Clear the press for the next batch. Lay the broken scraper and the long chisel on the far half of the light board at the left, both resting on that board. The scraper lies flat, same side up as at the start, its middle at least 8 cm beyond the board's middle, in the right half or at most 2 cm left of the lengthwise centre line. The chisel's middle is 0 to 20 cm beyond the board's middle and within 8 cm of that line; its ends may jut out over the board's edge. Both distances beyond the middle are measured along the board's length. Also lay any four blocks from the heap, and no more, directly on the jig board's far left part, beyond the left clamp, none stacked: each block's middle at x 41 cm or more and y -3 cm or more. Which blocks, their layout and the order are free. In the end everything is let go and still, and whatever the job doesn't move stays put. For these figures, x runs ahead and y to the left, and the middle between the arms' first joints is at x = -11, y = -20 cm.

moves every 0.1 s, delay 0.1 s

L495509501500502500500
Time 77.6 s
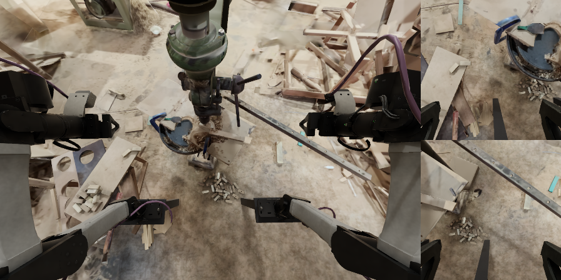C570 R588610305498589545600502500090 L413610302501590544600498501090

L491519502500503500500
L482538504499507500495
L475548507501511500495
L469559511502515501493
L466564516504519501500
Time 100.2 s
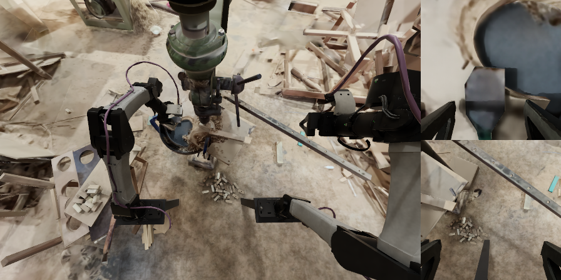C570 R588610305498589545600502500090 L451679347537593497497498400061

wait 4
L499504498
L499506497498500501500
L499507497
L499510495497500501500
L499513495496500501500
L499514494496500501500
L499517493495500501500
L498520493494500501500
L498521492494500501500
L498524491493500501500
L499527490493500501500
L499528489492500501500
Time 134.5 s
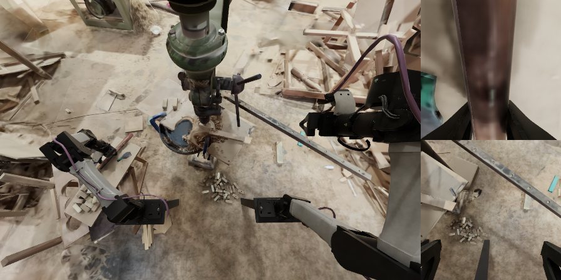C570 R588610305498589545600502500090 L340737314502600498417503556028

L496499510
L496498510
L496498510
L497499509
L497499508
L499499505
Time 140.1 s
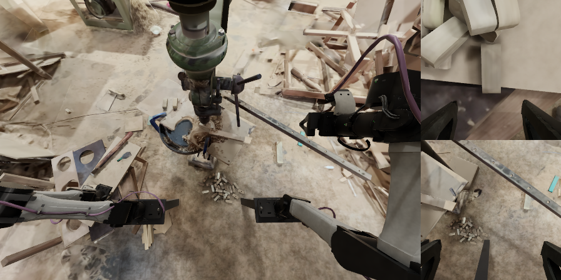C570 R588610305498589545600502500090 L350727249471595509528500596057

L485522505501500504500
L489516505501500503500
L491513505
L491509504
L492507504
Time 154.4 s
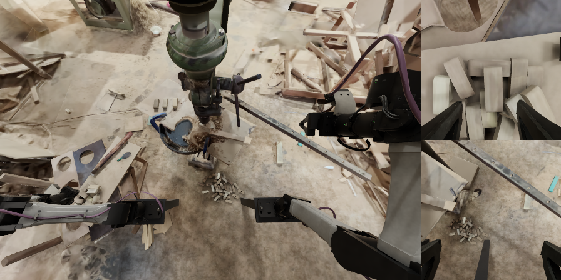C570 R588610305498589545600502500090 L312718248476596517549497587048

L491495504500495505500
L492497503500497505500
L494499503500498504500
L496501503499499503500
L498501503
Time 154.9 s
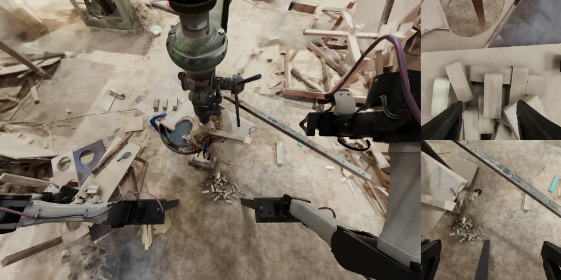C570 R588610305498589545600502500090 L310718249472595516543498590048

L500501503
L499501502
L499500502
L499500502
L500500502
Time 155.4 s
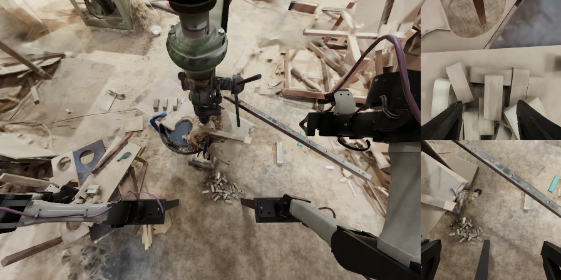C570 R588610305498589545600502500090 L310718249471595515543499590048

hold
hold
hold
hold
hold
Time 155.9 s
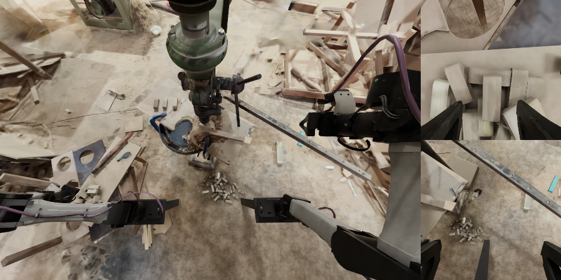C570 R588610305498589545600502500090 L310719250470594514543500590048

hold
L499508502501502500500
L499517504501505500500
L498525504501504500500
L495527505501504500500
L491520506501503502500
L488513506501503503500
L488508506501503504500
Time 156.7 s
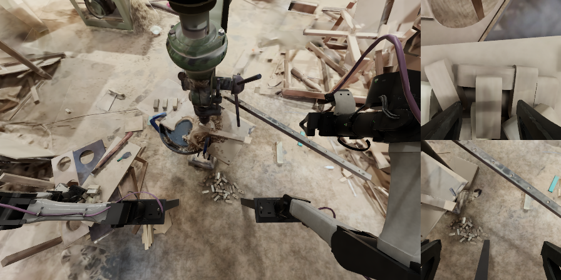C570 R588610305498589545600502500090 L311729250473595514545499589048

L489506505501503503500
L491505504501502502500
L493504504501502502500
L494502504
L495500504
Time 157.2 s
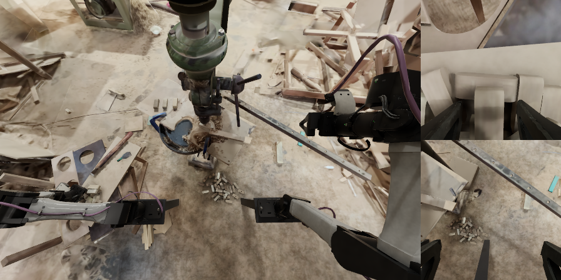C570 R588610305498589545600502500090 L310732250472595515545500589048

L495500503
L496500503
L496500503
L496500503
L497500503
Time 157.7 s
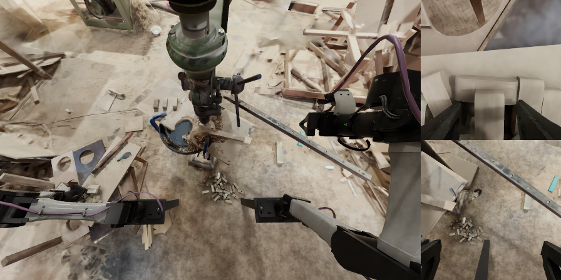C570 R588610305498589545600502500090 L309732251471595515546500589048

L499500502
hold
hold
hold
L500500500500500500460
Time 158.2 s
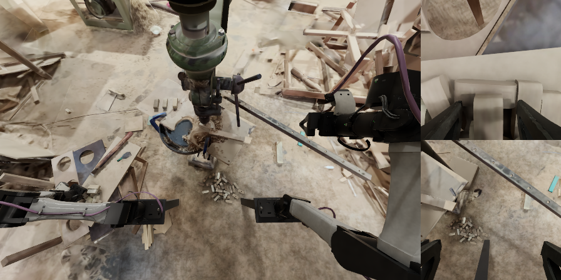C570 R588610305498589545600502500090 L308732251471594516547500588048

L500500500500500500460
L500500500500500500470
L500500500500500500478
L500499500500500500478
L500500500500500500478
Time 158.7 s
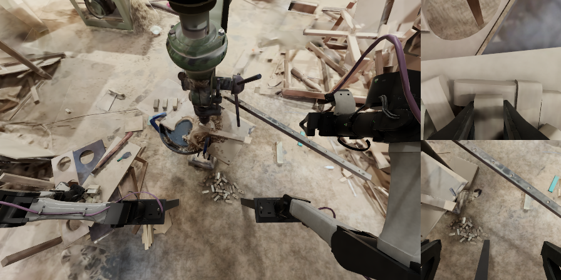C570 R588610305498589545600502500090 L308732251471594516547500588022

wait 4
L495491500
L491482501
L492466501500501500490
L493452501500502500490
L499432506500506501490
L503419512501510502490
L523424531501514501490
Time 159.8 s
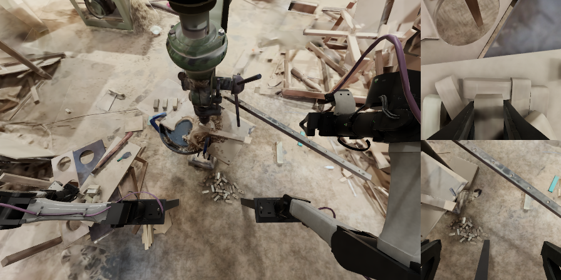C570 R588610305498589545600502500090 L307721252472595517549499587022

L541436548500516500490
L558452561500517498490
L563460565500516497490
L558460562500514499490
L554457558500512500490
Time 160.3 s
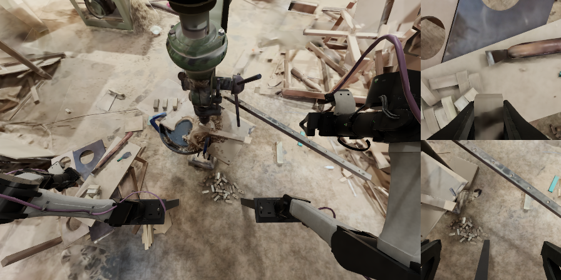C570 R588610305498589545600502500090 L325700274477595523569499572022

L552456557500510501490
L553457556500510501490
L554459554499509500490
L555461552498508500490
L555461551498508500490
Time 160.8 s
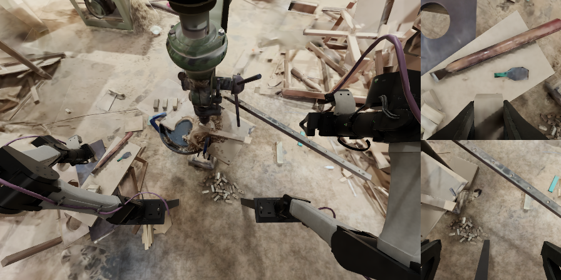C570 R588610305498589545600502500090 L347686302483594530584498554022

L551458553498508501490
L548456555499508502490
L547456556500507502490
L549460556499507501490
L549466555498508501490
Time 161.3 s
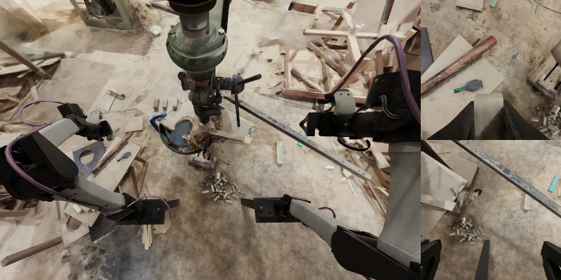C570 R588610305498589545600502500090 L371673329489594534594498535022

L549477556497508500490
L550489554495508500490
L548496552494508500490
L545497552494508501490
L539498547495507501490
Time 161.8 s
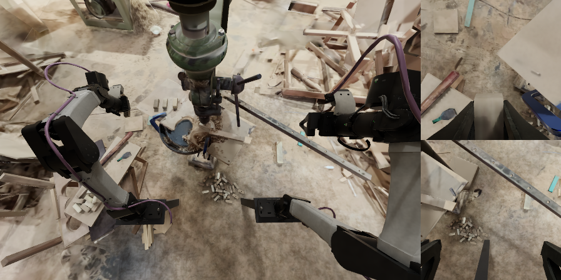C570 R588610305498589545600502500090 L394665358496593537599498516022

L534500542495507501490
L526510530495506501490
L519519522495506502490
L510526507494505502490
L503528500495504502490
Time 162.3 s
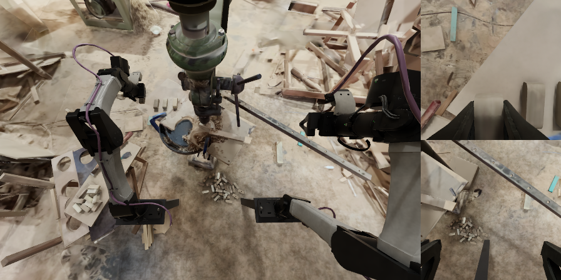C570 R588610305498589545600502500090 L409668377501593537600498504022

L497522496497502502490
L495517497
L495513499
L495510500
L494507501
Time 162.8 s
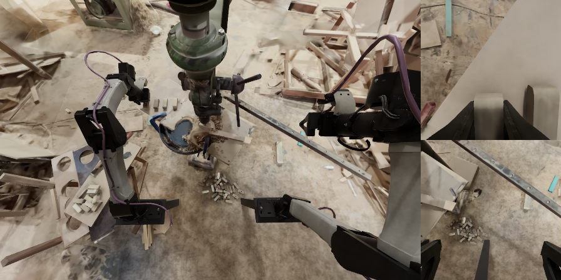C570 R588610305498589545600502500090 L410676376502594533600498500022

L495507500
L495506499
L495505499
L495505498
L495505497
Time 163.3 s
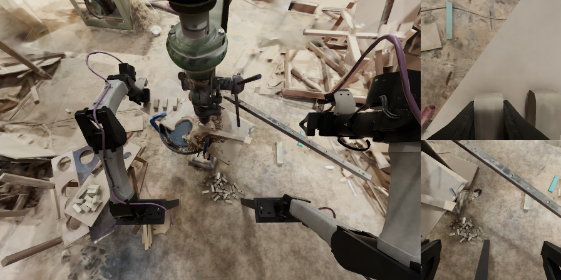C570 R588610305498589545600502500090 L410677377501594534600498500022

L495504497
L495504497
L495503498
L496502498
L497501499
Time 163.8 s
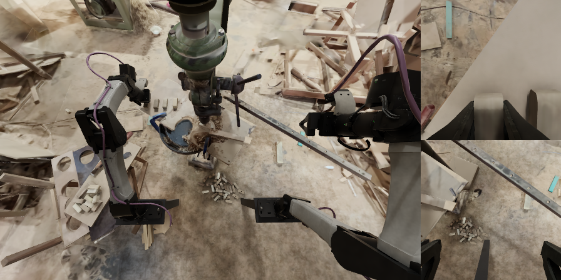C570 R588610305498589545600502500090 L410678377501594534600499500022

L498501499
hold
hold
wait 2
L500500500500500500519
L500500500500500500519
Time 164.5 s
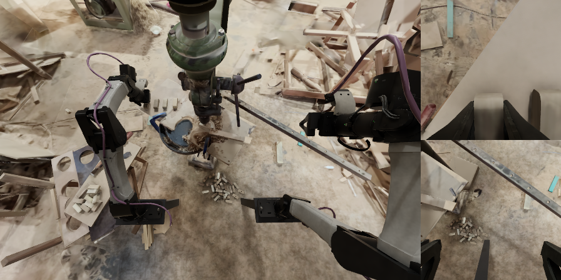C570 R588610305498589545600502500090 L410678377500594533600499500023

L501500500500500500517
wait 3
L499490502502499500500
L499480503504499500500
L499465506507500501500
L500449508510500501500
L501432507509500501510
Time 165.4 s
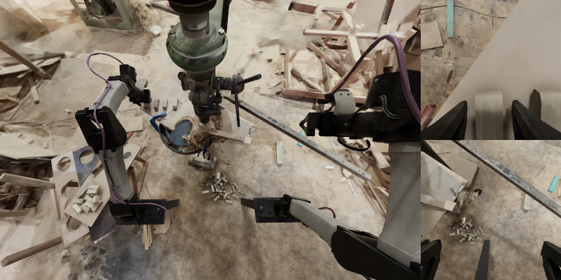C570 R588610305498589545600502500090 L409678377500594534600500500040

L502417505508500501510
L509417492505500500518
L516425476501499500513
L521443463496499499515
L525454461495499499509
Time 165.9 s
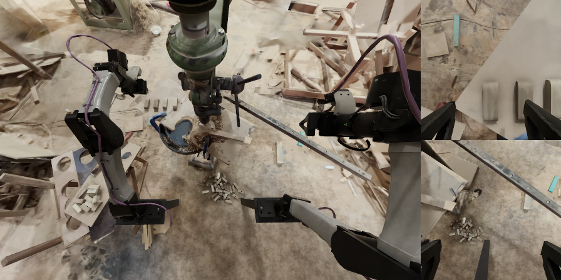C570 R588610305498589545600502500090 L411657376499592539600501500063

L522466466496499499510
L517472470497499499506
L511473478499498499506
L508473483
L507473487501498500500
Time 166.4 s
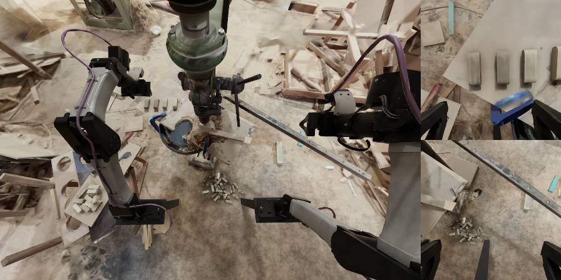C570 R588610305498589545600502500090 L417650366500595533600500500076

L507475488
L506476490
L505475491
L504475492503499499500
L503477493
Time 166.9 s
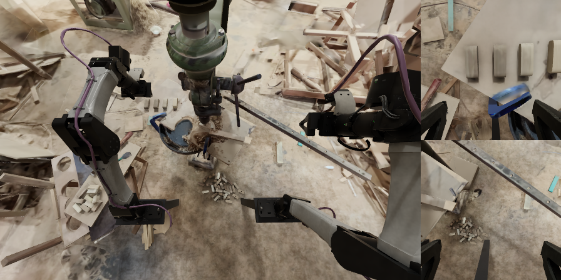C570 R588610305498589545600502500090 L419649364500595531600500500077

L503479495
L503479495
L503479495
L503479495
L503481497
L503486498
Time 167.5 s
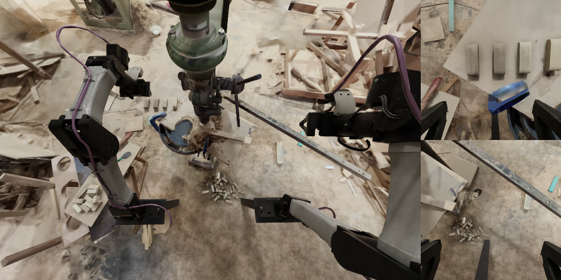C570 R588610305498589545600502500090 L419644363500595533600500501077

L503495499
L502501500
L501503501
L500503501
L499502501
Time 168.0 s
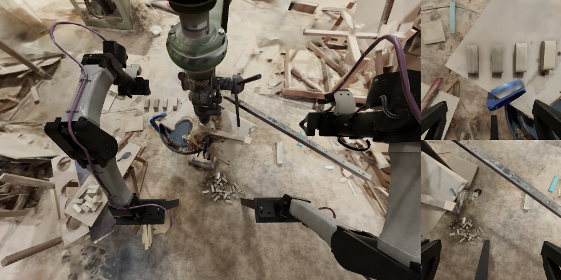C570 R588610305498589545600502500090 L419642362500594534600500501077

L499503501
L499502501
L499502501
L500502501
L499502501
L500502501
L500502501
L499502501
L499502501
L500502501
L500502501
L500502501
L500502501
L500502501
L500502501
L499502501
L500502501
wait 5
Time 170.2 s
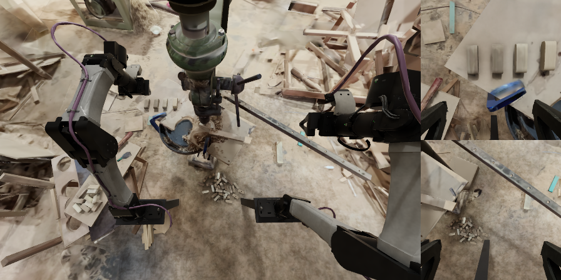C570 R588610305498589545600502500090 L419643362500594533600499501077

done
